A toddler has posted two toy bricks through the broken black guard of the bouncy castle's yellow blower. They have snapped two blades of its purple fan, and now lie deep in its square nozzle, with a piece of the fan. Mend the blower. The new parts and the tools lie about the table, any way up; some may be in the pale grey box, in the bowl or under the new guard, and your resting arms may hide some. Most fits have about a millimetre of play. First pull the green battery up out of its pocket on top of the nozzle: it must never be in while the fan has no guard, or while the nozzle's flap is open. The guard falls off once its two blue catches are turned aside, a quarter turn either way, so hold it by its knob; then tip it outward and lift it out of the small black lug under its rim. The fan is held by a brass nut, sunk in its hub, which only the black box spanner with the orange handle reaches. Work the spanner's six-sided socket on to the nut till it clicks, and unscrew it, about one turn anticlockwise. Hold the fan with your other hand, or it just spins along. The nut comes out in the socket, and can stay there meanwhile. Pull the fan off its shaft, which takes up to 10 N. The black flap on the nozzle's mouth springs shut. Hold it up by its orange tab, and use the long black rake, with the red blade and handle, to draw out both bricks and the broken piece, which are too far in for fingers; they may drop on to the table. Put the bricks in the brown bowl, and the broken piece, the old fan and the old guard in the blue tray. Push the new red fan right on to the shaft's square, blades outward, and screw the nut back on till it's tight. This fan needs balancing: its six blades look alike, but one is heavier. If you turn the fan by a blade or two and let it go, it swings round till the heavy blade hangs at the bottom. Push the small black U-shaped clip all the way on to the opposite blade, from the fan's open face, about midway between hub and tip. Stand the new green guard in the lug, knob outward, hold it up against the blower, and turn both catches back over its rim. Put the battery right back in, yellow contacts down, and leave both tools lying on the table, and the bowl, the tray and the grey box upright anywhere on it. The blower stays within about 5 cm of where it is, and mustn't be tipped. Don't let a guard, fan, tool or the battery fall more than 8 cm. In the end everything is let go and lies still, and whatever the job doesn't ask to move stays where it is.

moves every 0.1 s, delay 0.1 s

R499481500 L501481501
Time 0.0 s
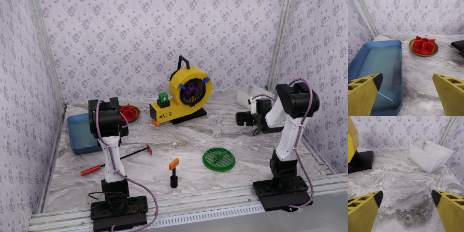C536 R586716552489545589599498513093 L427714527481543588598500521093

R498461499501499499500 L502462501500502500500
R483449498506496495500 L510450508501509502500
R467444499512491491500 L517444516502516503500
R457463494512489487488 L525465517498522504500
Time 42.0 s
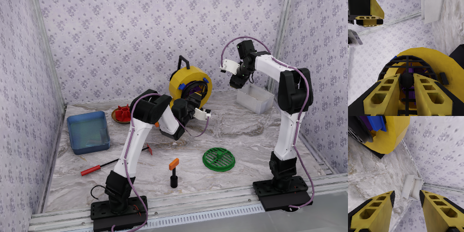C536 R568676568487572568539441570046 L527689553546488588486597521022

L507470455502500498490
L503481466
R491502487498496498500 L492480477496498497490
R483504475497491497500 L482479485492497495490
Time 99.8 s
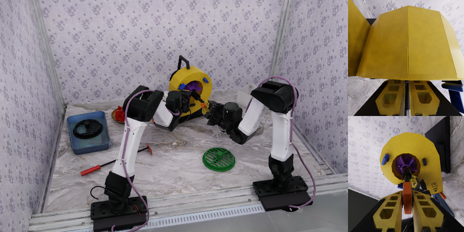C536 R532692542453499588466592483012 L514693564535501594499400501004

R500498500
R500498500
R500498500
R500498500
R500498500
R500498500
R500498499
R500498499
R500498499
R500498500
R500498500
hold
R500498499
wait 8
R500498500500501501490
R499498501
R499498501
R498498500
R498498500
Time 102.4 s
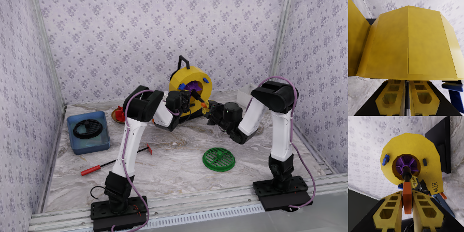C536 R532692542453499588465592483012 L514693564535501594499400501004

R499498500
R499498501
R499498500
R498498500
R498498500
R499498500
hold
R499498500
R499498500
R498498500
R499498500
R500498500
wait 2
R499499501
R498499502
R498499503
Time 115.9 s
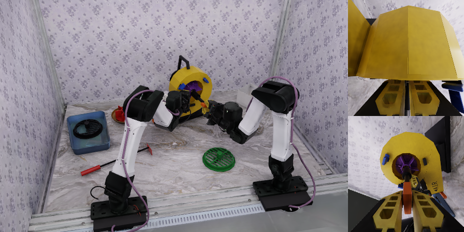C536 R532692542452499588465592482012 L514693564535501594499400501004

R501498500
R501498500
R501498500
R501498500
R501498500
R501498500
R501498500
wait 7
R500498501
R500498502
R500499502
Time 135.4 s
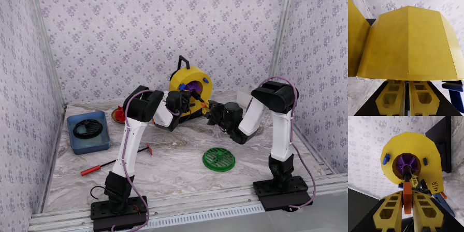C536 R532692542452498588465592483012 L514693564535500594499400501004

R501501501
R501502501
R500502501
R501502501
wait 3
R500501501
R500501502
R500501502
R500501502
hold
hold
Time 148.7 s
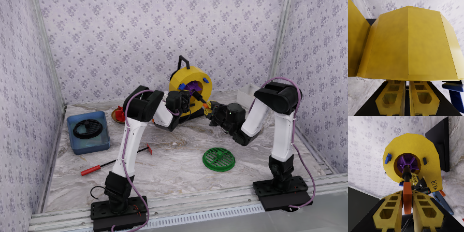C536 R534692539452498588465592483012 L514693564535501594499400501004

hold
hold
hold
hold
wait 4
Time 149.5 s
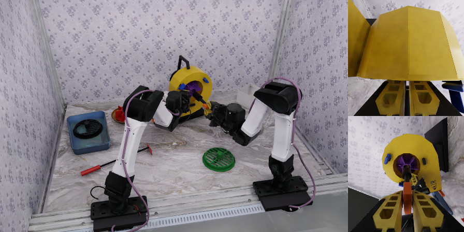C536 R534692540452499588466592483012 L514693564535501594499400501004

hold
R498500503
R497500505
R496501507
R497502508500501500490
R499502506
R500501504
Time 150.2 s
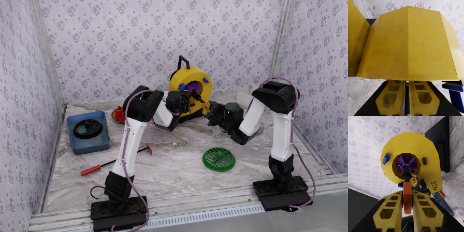C536 R532692541452499588466592483012 L514693564535501594499400501004

R501500502
R502499502
R502500502
R502500502
R502500502
R502500502
R502500502
R502500502
R502500502
R502500502
R501499502
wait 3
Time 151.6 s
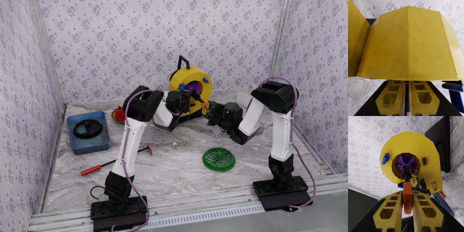C536 R532692542452499588466592483012 L514693564535501594499400501004

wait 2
R501499501
R502498502500501500490
R502498502
R502497502
R502497502
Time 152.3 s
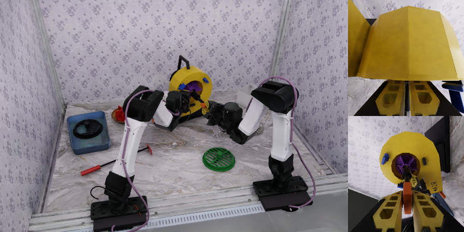C536 R532693542452499588466592482012 L514693564535501594499400501004

R502497502
R502497501
R503497501
R503497501
R503497501
R502497501
R502497501
R503497501
R502497501
R502497501
R502497501
R502497501
R502497501
R502497501
R502497501
R502497501
R502497500
R501497500
R501497500
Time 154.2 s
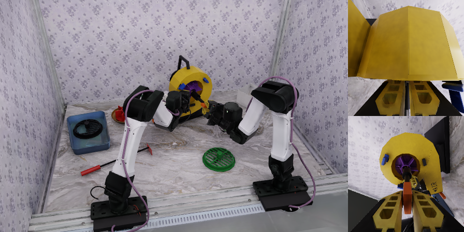C536 R532693542452499588466592482012 L514693564535501594499400501004

R501497500
R501497500
R501497500
R501497500
R501497501
R501497500
R501497500
R500497500
R500497500
R500497499
R500497499
R500497499
R500496499
R500497499
R500497499
R500497499
R500496499
R500496499
R500497499
R500496499
R500496499
R500496499
R500496499
R500496499
R500496499
R500498499
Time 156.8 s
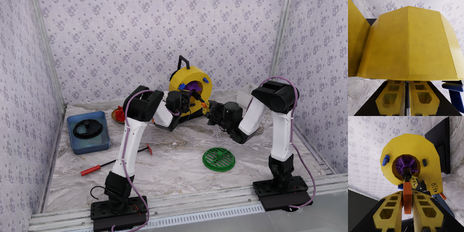C536 R532692542453499588466592483012 L514693564535501594499400501004

hold
hold
hold
R499500500
R498500501
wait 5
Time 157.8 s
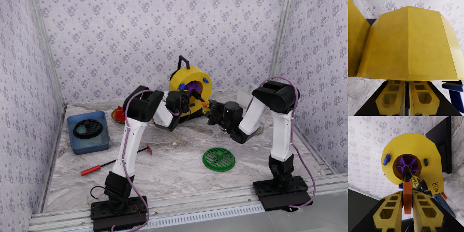C536 R532691543453498588465592483012 L514693564535501594499400501004

hold
R500502500
R500503500
R500503500
R500503500
R500503500
R500503500
R500503500
R500503500
R500502500
R500502500
R500502500
R500502500
R500502500
R500502500
R500502500
R500502500
R500502500
R500502500
R500502500
R500503500
R499503501
R499502501
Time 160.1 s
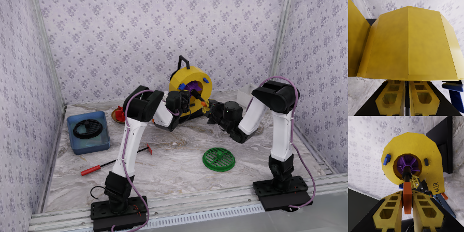C536 R532692543453498588465592483012 L514693564535501594499400501004

R500500500
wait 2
R499499502
R498499503
R498499504
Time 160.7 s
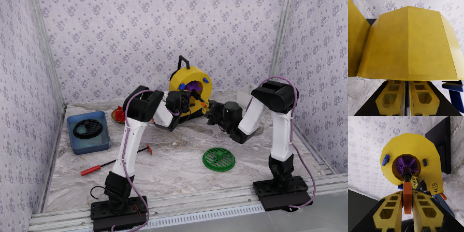C536 R532693543453499588466592483012 L514693564535501594499400501004

R497498505
R497497506
R497497507
R496498508
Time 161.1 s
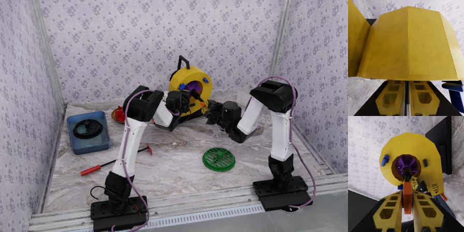C536 R531692544453499588466592483012 L514693564535501594499400501004

R495500509
R496500506
R498500504
hold
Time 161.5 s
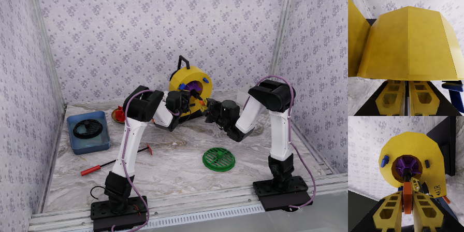C536 R530692546454498589465592484012 L514693564535501594499400501004

hold
hold
hold
hold
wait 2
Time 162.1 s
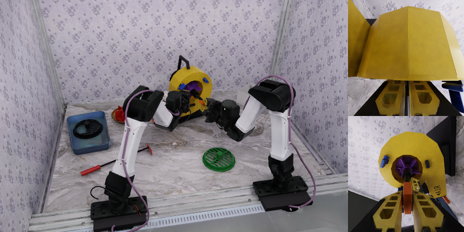C536 R530692547453499588465592483012 L514693564535501594499400501004

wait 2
R498500501
R497500504
R496500506
R496500505
R497500504
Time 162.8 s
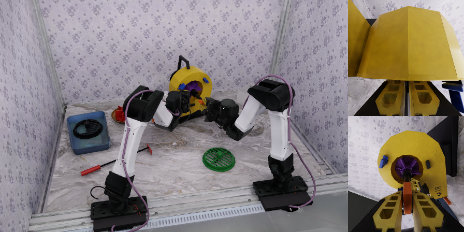C536 R529692548453499588465592483012 L514693564535501594499400501004

R497500503
R497499504503500494490
R497500504507500488490
R497499504509500482490
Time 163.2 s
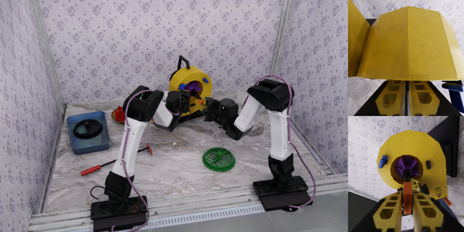C536 R529692548453499588469594485012 L514693564535501594499400501004

R497499504511500479490
R498499503512500478490
R498499503512500477490
R498499503512500477490
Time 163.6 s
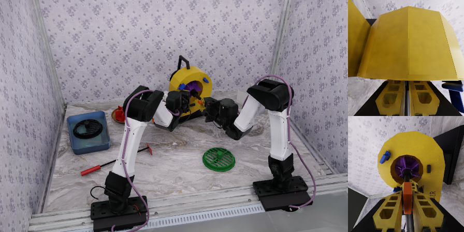C536 R529692549453499588488599495012 L514693564535501594499400501004

R498499503512501477490
R497499503513501477490
R497499503513501477490
R498498503513501477490
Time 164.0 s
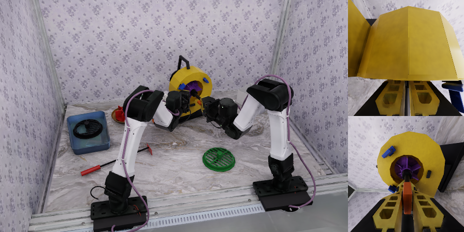C536 R529692550453499588506600504012 L514693564535501594499400501004

R498498503513500477490
R498498503513500477490
R498498504513500477490
R497497504513501477490
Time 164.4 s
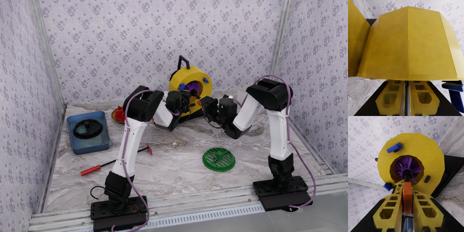C536 R528692550453499588530594517012 L514693564535501594499400501004

R497497504513501477490
R497497503513501477490
R497497504513501477490
R497497504513501476490
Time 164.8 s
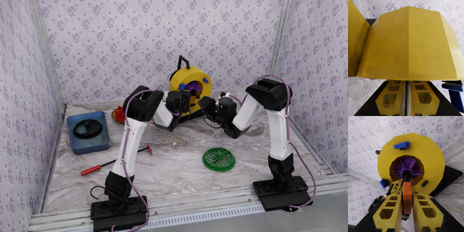C536 R528692551453500588549583526012 L514693564535500594499400501004

R498497502514501476490
R499497499519501467490
R500496497523501458490
R501497495527501450490
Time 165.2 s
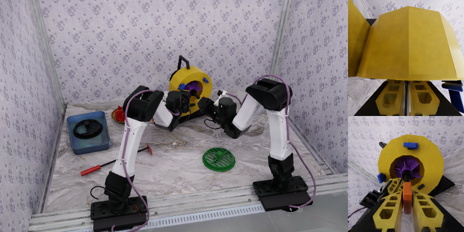C536 R528693551453500588569562537012 L514693564535500594499400501004

R502497493529501447490
R502496492530501445490
R502496492530501444490
R502496492530501444490
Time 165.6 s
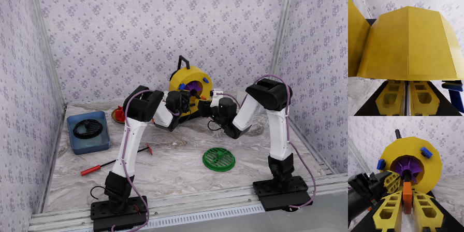C536 R528693551453500588588509546012 L514693564535500594499400501004

R501496492531501443490
R501496492531501443490
R501496493530501444490
R501496493530501444490
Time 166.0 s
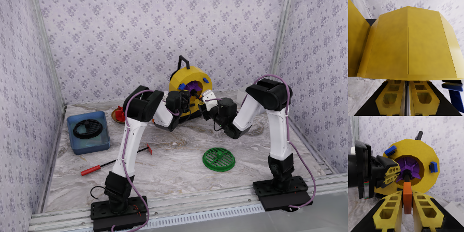C536 R529693551454500589577450540012 L514693564535501594499400501004

R500496493530500444490
R500496492530500444490
R500496492530500444490
R499496491529500444490
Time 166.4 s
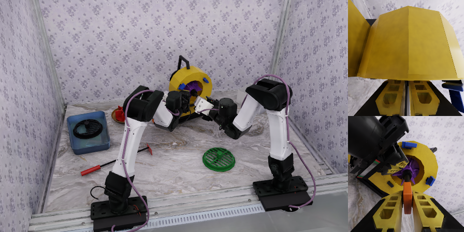C536 R529693550454500589538410519012 L514693564535501594499400501004

R499497491529500444490
R499497491529500443490
R500498492529500443490
R500498492521500459490
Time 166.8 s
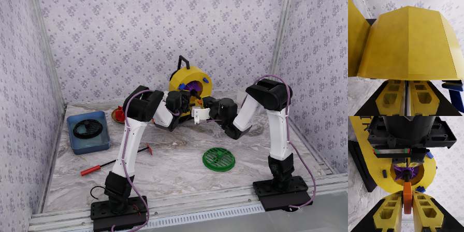C536 R529692550455499589486401492012 L514693564535501594499400501004

R499498491513499474490
R499499491507499487490
R500499491503499493490
R500500500500500500490
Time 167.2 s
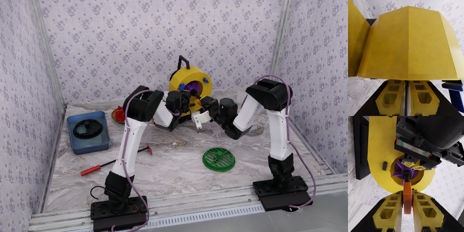C536 R529692550455499589466408481012 L514693564535500594499400501004

R500500500500500500490
hold
R498500498
R498500498
R498500498
R498500498
R498500498
R498500498
R498499498
R498500498
R498500498
R498500498500499500540
R498500498500499500540
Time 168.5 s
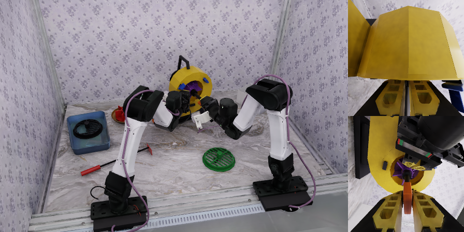C536 R529692550455499589465408481022 L514693564535501594499400501004

R498500498500499501540
R498501498499499501523
R499501498499500501517
R499501498499500501506
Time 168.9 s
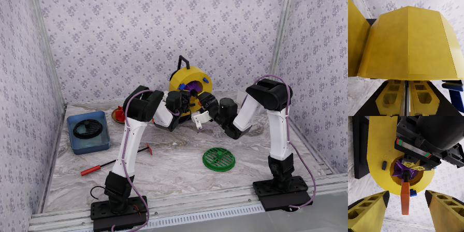C536 R529692550455499589465408481073 L514693564535501594499400501004

R499501498
R499501498
R499502498
R498501497499500500500
R496501497499500499500
R497501497489500519500
R497502497479499539500
R499504497470498556500
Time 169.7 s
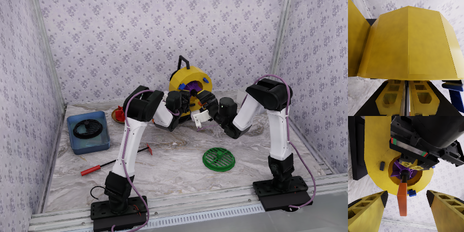C536 R529691551455498589476404485073 L514693564535501594499400501004

R499504497465498566500
R499504497462498571500
R500504497461498573500
R499503497461498574500
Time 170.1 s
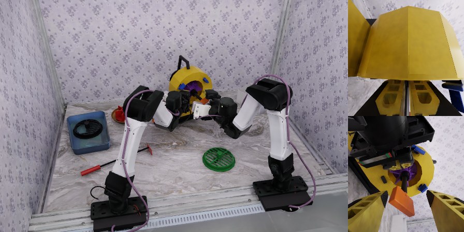C536 R529691551454498589537409517073 L514693564535501594499400501004

R499503497460498575500
R499503497460498575500
R500503497460498576500
R500502497461498576500
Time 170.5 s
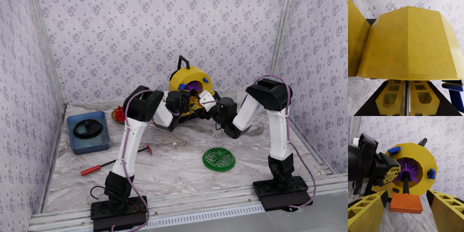C536 R529691551454498589583464542073 L514693564535501594499400501004

R500501497461498576500
R500501497461498575500
R500501497461498575500
R499501497461498575500
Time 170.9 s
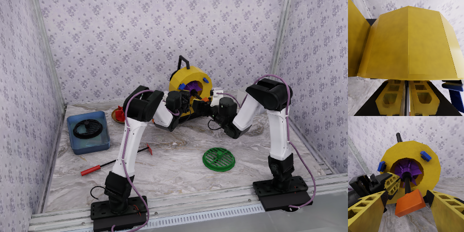C536 R529691551454498589581541543073 L514693564535501594499400501004

R499501496461498575500
R499501496471498555460
R500501497481499535460
R500502497489500518460
